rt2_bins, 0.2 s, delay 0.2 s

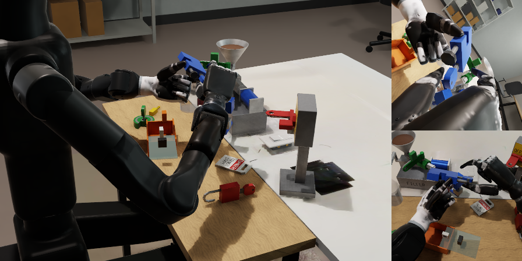R 439 2 248, 14 95 -28, 61 13 78, 45, tips 15 82 171, 14 141 190, 6 91 124, -9 97 116, -31 110 118. L 430 40 254, 38 -65 65, 84 -5 -54, 62, tips -14 83 165, -13 162 170, -3 111 116, 11 112 111, 34 113 109. Camera -107 -1126 768, 37 79 -48, 91 -42 0

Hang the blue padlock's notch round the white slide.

0 129 131 127 128 128 128 120 128 128 128 128 128 128 128 128 128 128 128 128 128 128 128 128 128 128 128 128 128 209 128 128 128 128 128 128 128 128 128 128 128 128 128 128 128
